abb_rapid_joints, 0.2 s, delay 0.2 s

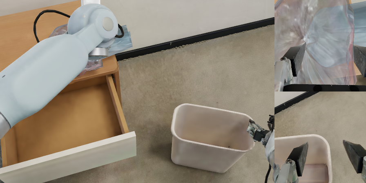R joints -99 47 41 127 74 -19 51, 387 -437 262, 69 -34 -64, -52 -85 -11, 59. L joints -36 -75 72 -69 -139 38 -57, 715 -1 439, 57 -1 -82, -21 -97 -13, 65. Camera 110 69 1135, 50 -18 -85, -34 -94 0
T_ROB_R: MoveAbsJ [-99.4,47.0,40.5,127.5,73.9,-18.5,51.0], vmax, fine, tool0;
T_ROB_R: g_MoveTo 58.7;
T_ROB_L: MoveAbsJ [-36.4,-75.4,72.3,-68.6,-139.4,37.6,-56.7], vmax, fine, tool0;
T_ROB_L: g_MoveTo 65.3;

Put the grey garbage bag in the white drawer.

T_ROB_R: g_MoveTo 59.8;
T_ROB_L: MoveAbsJ [-43.8,-60.9,75.3,-84.8,-141.4,42.7,-48.7], vmax, fine, tool0;
T_ROB_L: g_MoveTo 24.9;
